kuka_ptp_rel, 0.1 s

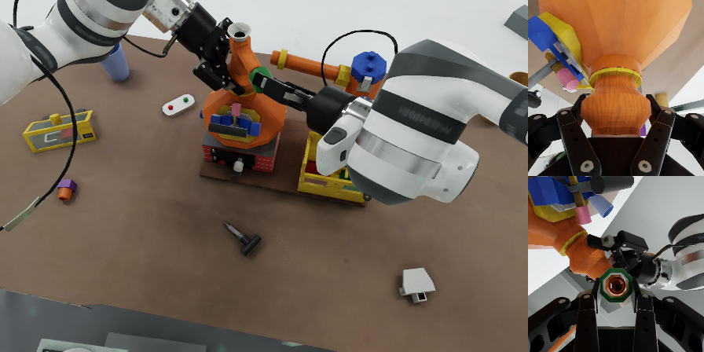R joints 71 2 -33 -116 128 153 92, 553 75 311, 49 85 -19, -53 47 71, 36. L joints -19 16 6 -92 -49 105 -77, 619 126 240, -8 -70 -71, 99 -12 1, 73. Camera 140 4 763, 45 8 -89, 19 -98 1

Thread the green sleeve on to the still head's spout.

R: GRIP(0.0)
L: GRIP(32.9)
